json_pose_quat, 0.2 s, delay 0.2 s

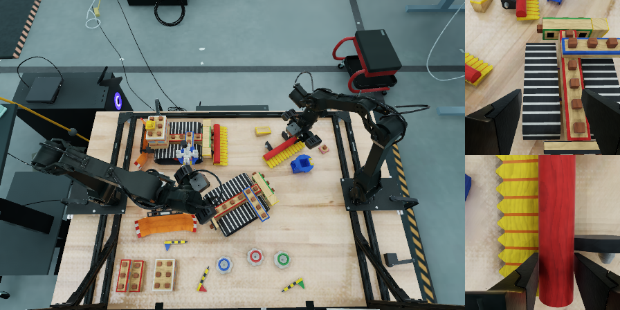R 238 -243 33, -13 22 -97, 84 54 1, 27. L -28 82 184, 36 -61 -71, -86 -50 0, 49. Camera -304 19 1016, 43 -1 -90, -1 -100 0
{"right": {"position": [0.238, -0.243, 0.033], "rotation": [0.111, -0.473, -0.872, -0.067], "gripper": 0.027}, "left": {"position": [-0.028, 0.082, 0.184], "rotation": [0.190, 0.800, -0.461, 0.333], "gripper": 0.049}}

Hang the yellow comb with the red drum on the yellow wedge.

{"right": {"position": [0.230, -0.226, 0.111], "rotation": [0.101, -0.377, -0.918, -0.072], "gripper": 0.000}, "left": {"rotation": [0.189, 0.800, -0.462, 0.333], "gripper": 0.050}}
